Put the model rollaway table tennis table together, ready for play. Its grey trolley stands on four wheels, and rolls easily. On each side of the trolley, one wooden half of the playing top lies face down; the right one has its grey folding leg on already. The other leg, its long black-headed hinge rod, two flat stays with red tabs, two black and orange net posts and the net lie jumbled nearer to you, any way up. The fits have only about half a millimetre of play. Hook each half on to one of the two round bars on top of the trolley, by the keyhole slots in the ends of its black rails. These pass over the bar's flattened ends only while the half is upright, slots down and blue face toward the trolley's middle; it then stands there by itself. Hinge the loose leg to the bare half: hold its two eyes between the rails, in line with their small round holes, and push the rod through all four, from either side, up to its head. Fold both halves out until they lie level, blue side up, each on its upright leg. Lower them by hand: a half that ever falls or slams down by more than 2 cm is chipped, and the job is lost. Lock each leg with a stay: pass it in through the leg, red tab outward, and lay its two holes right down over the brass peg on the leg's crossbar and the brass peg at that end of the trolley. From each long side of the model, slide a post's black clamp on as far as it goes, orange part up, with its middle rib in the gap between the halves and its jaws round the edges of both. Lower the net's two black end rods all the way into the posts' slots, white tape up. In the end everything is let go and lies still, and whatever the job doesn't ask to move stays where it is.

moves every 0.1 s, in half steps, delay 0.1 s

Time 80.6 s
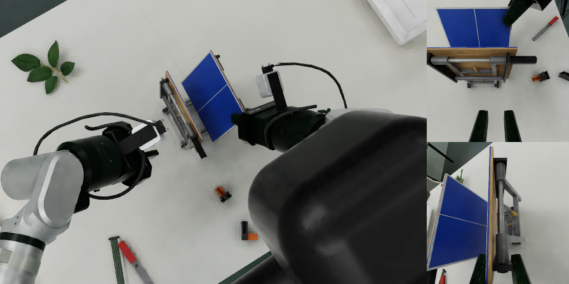C581 R510760305434567535575553540023e615705282 L468751288554579530547501412017e431680209

R509510504490500518490
R516514509486500524490
R518516510484500528490
R519518511485502529490
R518518510485502529490
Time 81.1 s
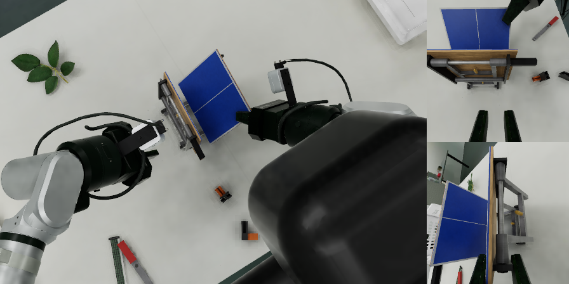C581 R513763306422556527562571533023e620703280 L468751288554579530547501412017e431680209

R513512506490500518490
R510512507491500516490
R508512506489500519490
R508512506490502518490
R507512505490502518490
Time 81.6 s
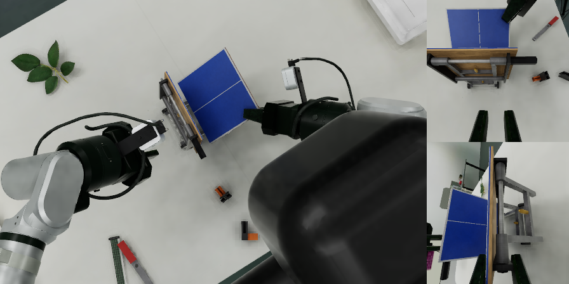C581 R515765308412542522547585525023e620703277 L468751288554579530547501412017e431680209

R507512505490500518490
R505512503491500516490
R502510504493500514490
R501510503494500513490
R501508503495500511490
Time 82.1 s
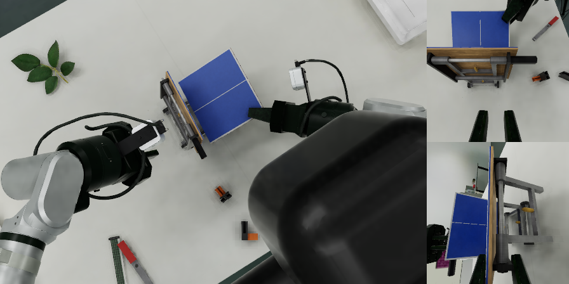C581 R517768308407530520534592518023e618705276 L468751288554579530547501412017e431680209

R501508503496500509490
R501506503494500508490
R499504502497500505514
R497502501500500500506
hold
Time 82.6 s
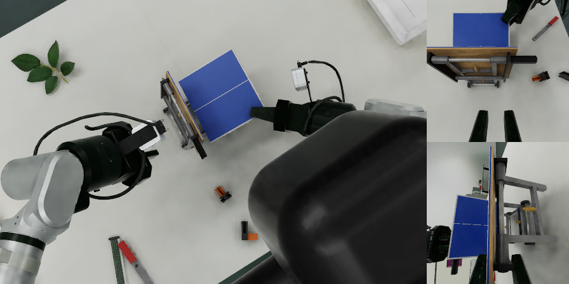C581 R518770309405526519528595514027e615707276 L468751288554579530547501412017e431680209

R494490498
R494492498
R496494499
R496496499
R497500501501500503508
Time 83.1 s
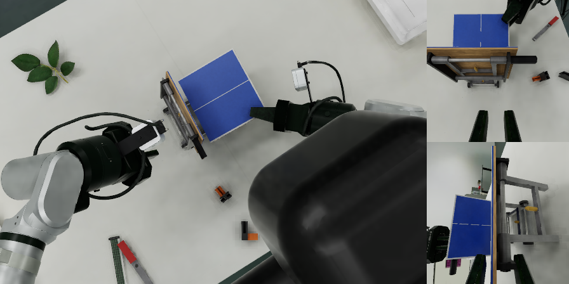C581 R518770309405526519529595514029e615707276 L468751288554579530547501412017e431680209

R497504501501500503508
R499504502500500500505
R499504502
R499506502
R499508502
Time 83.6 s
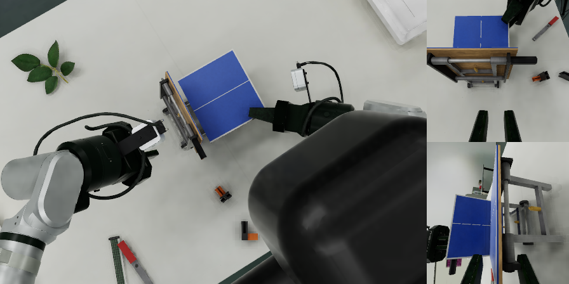C581 R517771309405525519528595515036e614707276 L468751288554579530547501412017e431680209

R500504500
R500504500
R500506500
R500508500
R500506500
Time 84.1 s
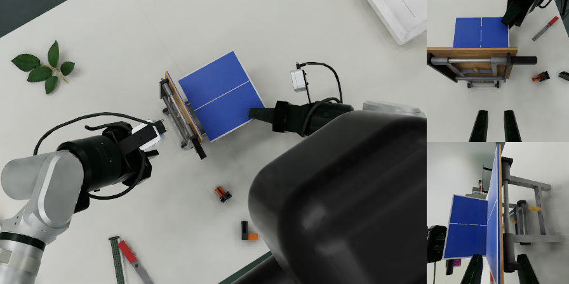C581 R517772309405525519528595514036e613708276 L468751288554579530547501412017e431680209

R499504502
R499502502
R498502499
R498500499
hold
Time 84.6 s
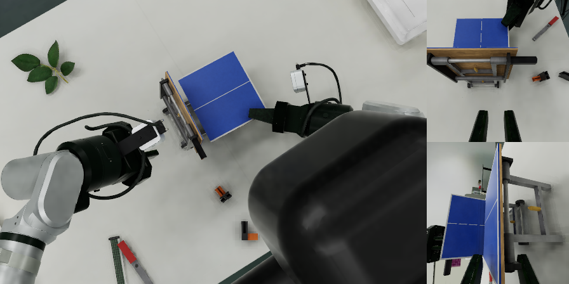C581 R517773309405525519528595514036e612708276 L468751288554579530547501412017e431680209

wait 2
R499500502500500500505
R497502501500500500505
R498504499500500500505
R498506499
R498506499
R498506499
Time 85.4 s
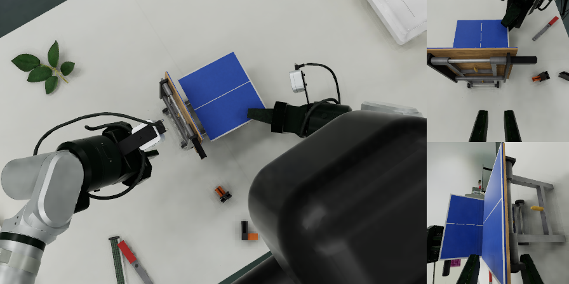C581 R517774309405525519528595515043e611709276 L468751288554579530547501412017e431680209

R498506499
R499506497
R501504498
hold
hold
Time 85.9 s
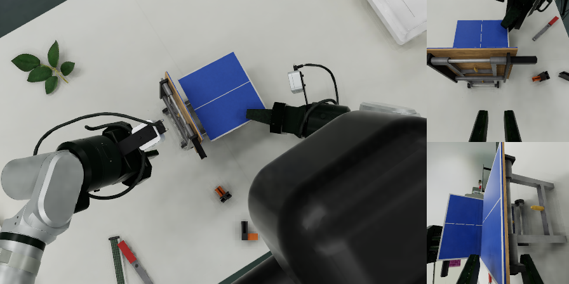C581 R516774309405525519527595515043e611709276 L468751288554579530547501412017e431680209

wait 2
R525496495e519492494
R568484486e553476486
R582482486e563468482
R551492493e537480489
R514496500
hold
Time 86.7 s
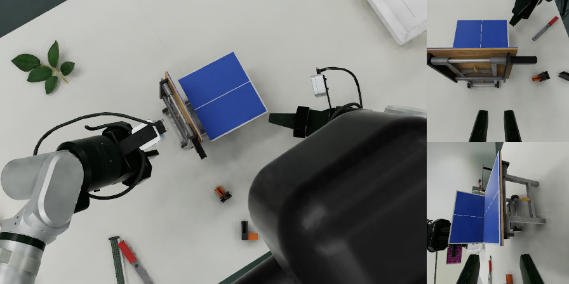C581 R528772306405525519528595515043e619705274 L468751288554579530547501412017e431680209

hold
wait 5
R502504494502496497500e505496503
R510512478509486484500e517486511
R524522458516472470500e535470524
R542526446523464460500e545454533
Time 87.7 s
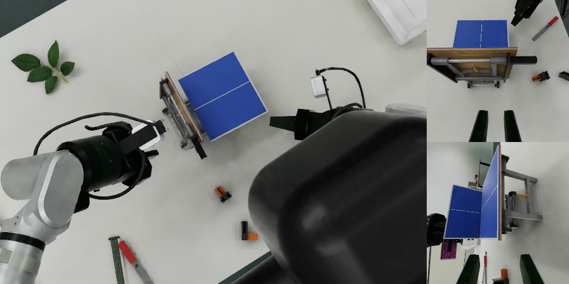C581 R529773303406531513534592521043e622702276 L468751288554579530547501412017e431680209

R558524443529462454500e551442539
R571516446532462454500e551434542
R577506455534464458500e545432540
R570496468531470465500e536436536
R556488475524478475500e527448528
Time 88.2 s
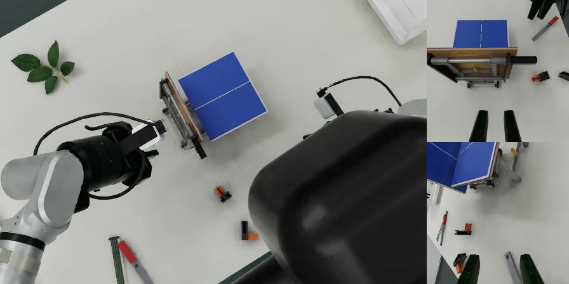C581 R545777292423564500552564557043e633689285 L468751288554579530547501412017e431680209

R535490485515486486500e516466516
R515496493506494495500e507486505
R504500498
hold
hold
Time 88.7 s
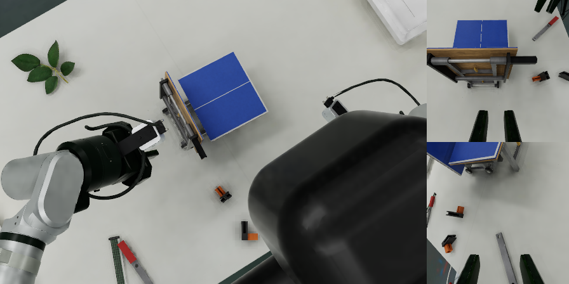C581 R551776289429570500552553567043e636682288 L468751288554579530547501412017e431680209

hold
R506506495504498498500e502500497
R526516479513490487500e505496493
R550526459525480478500e511490491
R568526443531472473500e513486487
R576518438538468470500e517484485
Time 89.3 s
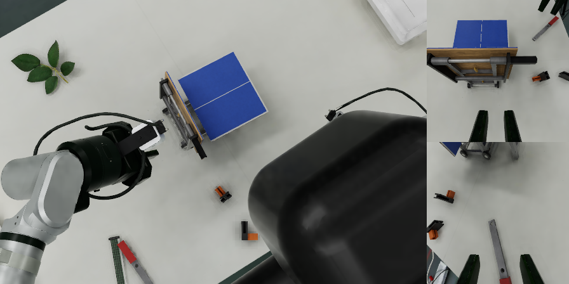C581 R557780285437577504550537579043e637681287 L468751288554579530547501412017e431680209

R573506443538468473500e517482485
R563496451533472477500e515484486
R548490465527478482500e512486489
R529490476515486489500e507490493
R513496487505494496500e504496498
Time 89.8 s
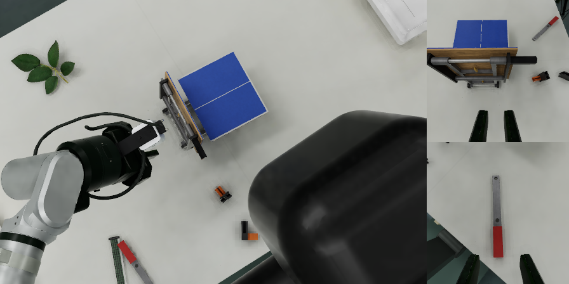C581 R572780275451586515532501595043e640678283 L468751288554579530547501412017e431680209

R505500496
hold
hold
hold
R498512499498500499491
R494524501500500500491
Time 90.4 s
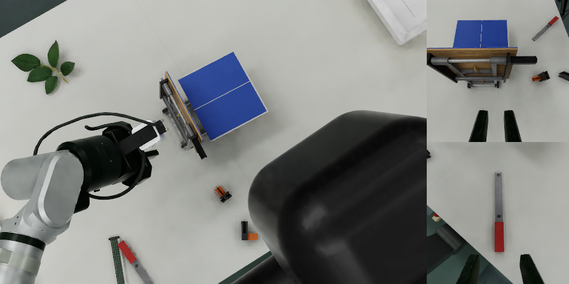C581 R573780274452586516531500595042e641678283 L468751288554579530547501412017e431680209

R489524502500500500495
R489524502
R488526504
R489528502
R491524503
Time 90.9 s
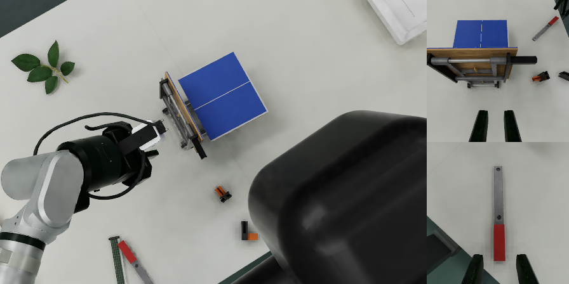C581 R571786274452587516531500595035e638682282 L468751288554579530547501412017e431680209

R492522502
R492520502
R489520502
R492512502
R494508501
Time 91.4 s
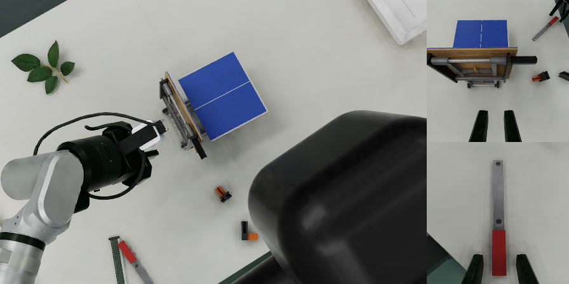C581 R570791275452587516531500595035e636687281 L468751288554579530547501412017e431680209

R497508501
R497506501500500500466
R497502501500500500466
R498500499500500500479
R498500499500500500486
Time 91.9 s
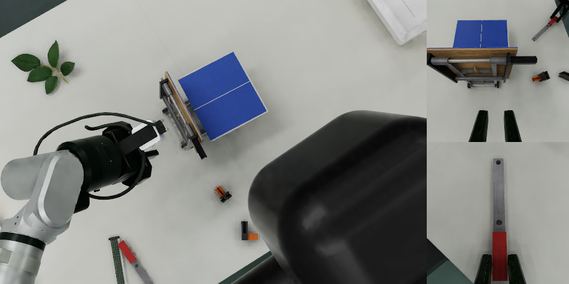C581 R569792275452587516531500595015e635687281 L468751288554579530547501412017e431680209

R498500499500500500486
R498500499500500500486
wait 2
R500488500
R500478500
R502472501
R503470499
R503478499
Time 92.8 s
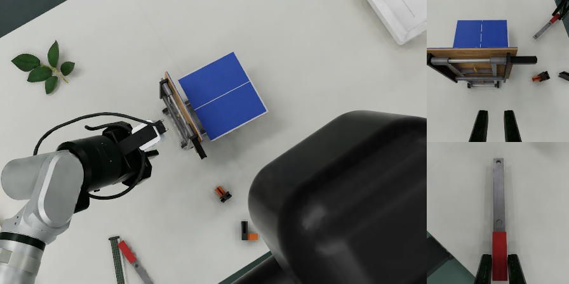C581 R569788275452586516531500595016e636685282 L468751288554579530547501412017e431680209

R503484499
R503486499
R503490499
R503496499
hold
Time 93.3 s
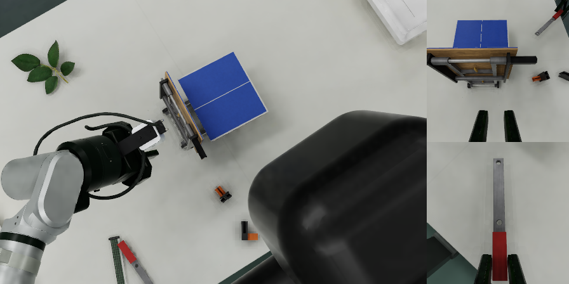C581 R569785275452586516531500595016e637683284 L468751288554579530547501412017e431680209

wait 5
R501500506502498501490e502498501
R501502523501492503490e500492510
R503502546502484504490e500484524
R505500571504478505490e497476537
R505494588505474506490e496470545
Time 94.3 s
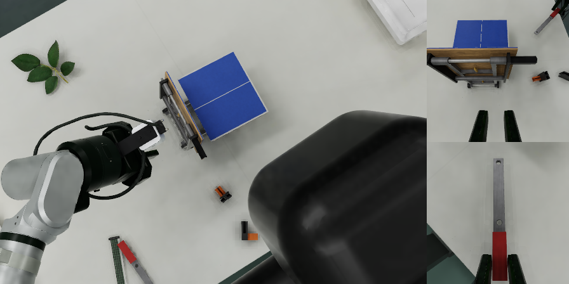C581 R569785280449585511523501597016e638680287 L468751288554579530547501412017e431680209

R509486603505470506490e493462549
R510476609507468505490e493458549
R511466614505470503490e493456546
R509456608505472503490e491454542
R510452599506474502490e491456538
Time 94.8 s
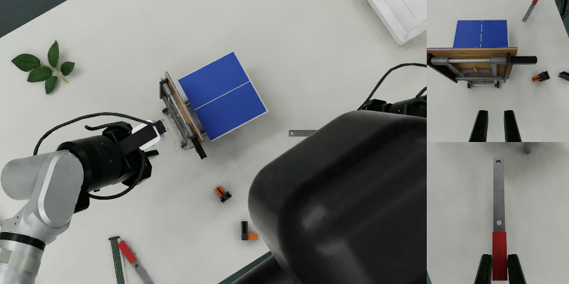C581 R572779303444583498496500600016e636671298 L468751288554579530547501412017e431680209

R507450582503480502490e491462530
R505458567503484502490e493470522
R502474543503490502490e495482514
R499488519e498494506
R498496506
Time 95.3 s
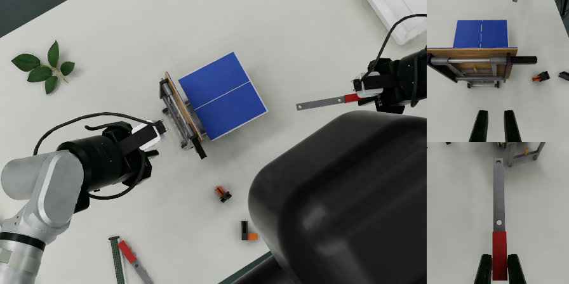C581 R574770318443582492482497598016e635663304 L468751288554579530547501412017e431680209

hold
hold
hold
R497502505e497504501
R490510518502496501490e491516506
R476518535502492504490e480534511
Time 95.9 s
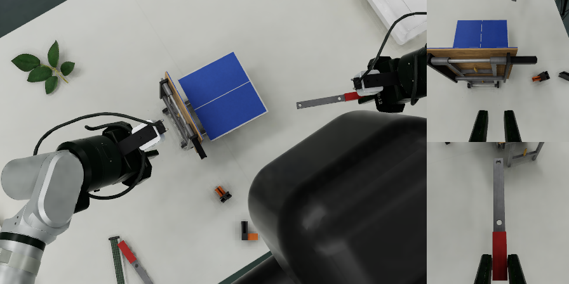C581 R573770319443582492481497598016e634664304 L468751288554579530547501412017e431680209

R464526548502488504490e467548516
R453530558503484502490e454556522
R444530561503482499490e440558527
R437526561501482498490e428556531
R432522557499480497490e419550534
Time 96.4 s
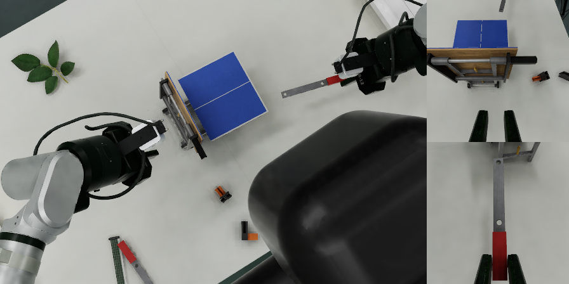C581 R565777331445582485469496595016e624675309 L468751288554579530547501412017e431680209

R432516553501480496490e413542535
R434508547500482493490e414530531
R445502538498486492490e423520525
R455498527499490494490e439512519
R472498517499494497490e460506512
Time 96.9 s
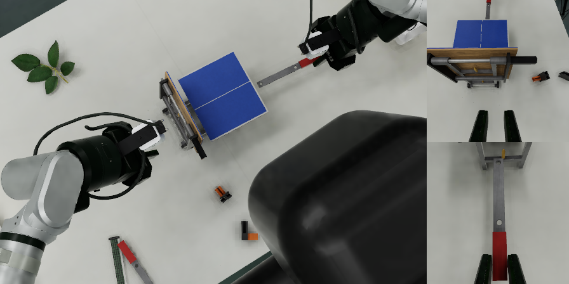C581 R551780342453585476455500589016e605684316 L468751288554579530547501412017e431680209

R485498507e482502505
R496500502
hold
hold
hold
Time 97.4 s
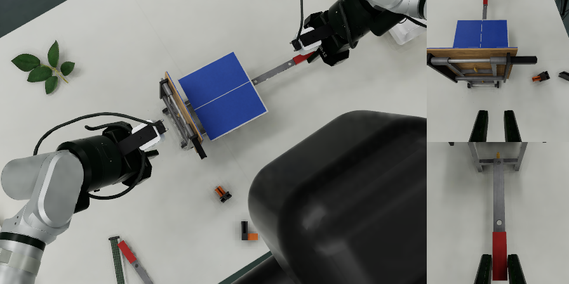C581 R549780344454585475453500588016e601685317 L468751288554579530547501412017e431680209

hold
R487500494
R478500490
R476500489
R477502487
R476502486
R472502484
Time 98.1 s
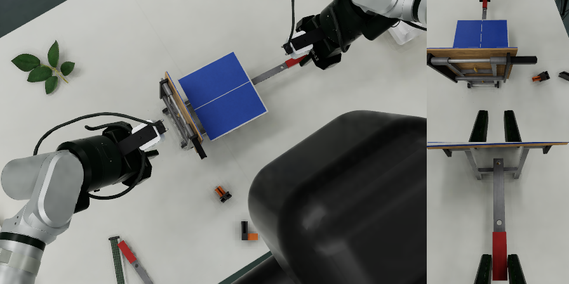C581 R544780341454585475453500588016e600685317 L468751288554579530547501412017e431680209

R471502485
R474500485
R474500485
R474500485
R472500484
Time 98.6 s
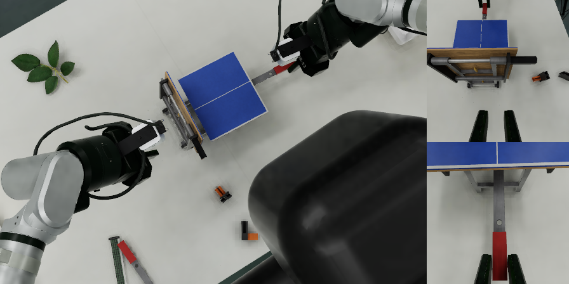C581 R538781338454585475453500588016e599685318 L468751288554579530547501412017e431680209

R474500485
R477502487
R479502488
R484500491
R484500491
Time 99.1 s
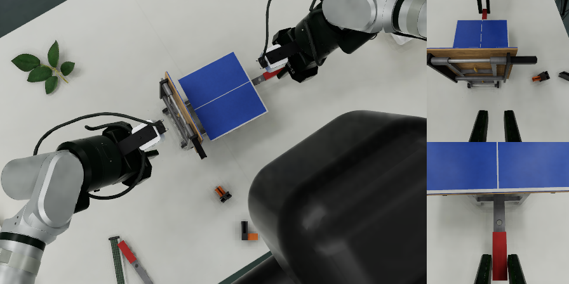C581 R532781335454585475453500588016e596685318 L468751288554579530547501412017e431680209

R486500493
R485500490
R487502491
R488502492
R489500495
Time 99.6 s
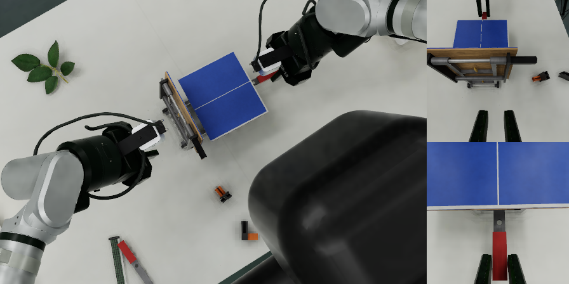C581 R529781333454585475453500588016e595686318 L468751288554579530547501412017e431680209

R489500495
R490500493
R492502494
R493502495
R495500497
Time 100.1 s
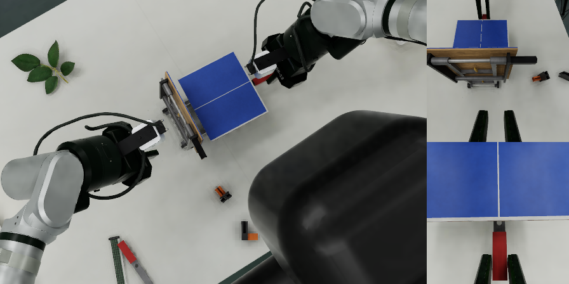C581 R527781332454585475453500588016e594686318 L468751288554579530547501412017e431680209

R495500497
R492502497
R492502497
R493502495
R495502497
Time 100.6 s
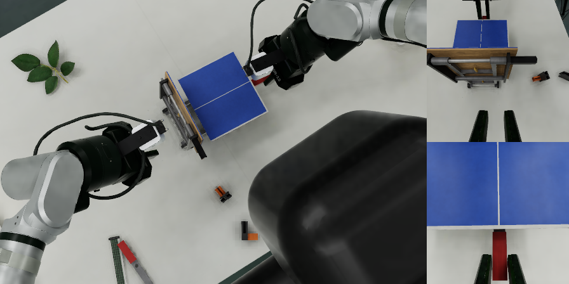C581 R525781331454585475453500588016e593686318 L468751288554579530547501412017e431680209

R493502495
R492502497
R492502497
R497502498
hold
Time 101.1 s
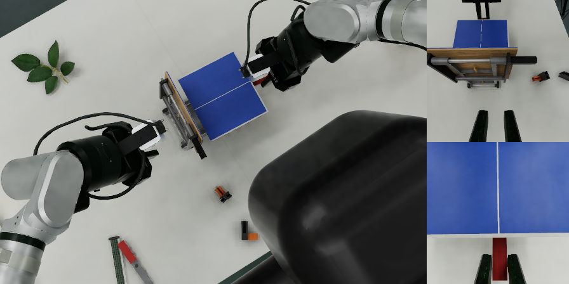C581 R524782330454585475453500588016e592686318 L468751288554579530547501412017e431680209

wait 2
R499504497
R499506497501498498490
R501510498
R500508500
R500508500
